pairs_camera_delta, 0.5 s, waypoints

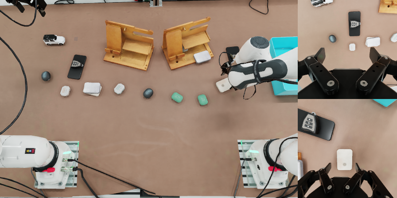R 430 -95 1074, 3 34 94, 39 86 -32, 88. L -470 -350 793, -3 36 93, 97 22 -5, 88. Camera 1045, -3 -32 -95

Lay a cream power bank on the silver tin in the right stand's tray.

R: position x=+6 y=+1 z=-1 rotation rx=+1.1 ry=-0.3 rz=-0.6 grip=+1 | L: position x=+0 y=+0 z=+0
